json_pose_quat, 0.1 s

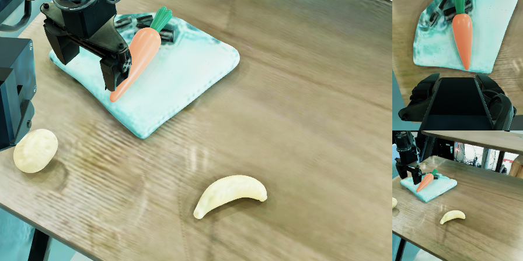R 329 157 67, 0 -1 -100, -6 -100 1, 55. Camera 29 -153 575, 47 29 -83, 53 -85 0
{"arm": {"position": [0.329, 0.157, 0.067], "rotation": [0.006, 0.999, -0.031, -0.001], "gripper": 0.055}}

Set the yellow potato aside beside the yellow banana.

{"arm": {"position": [0.278, 0.173, 0.070], "rotation": [0.004, 0.997, -0.071, 0.003], "gripper": 0.056}}
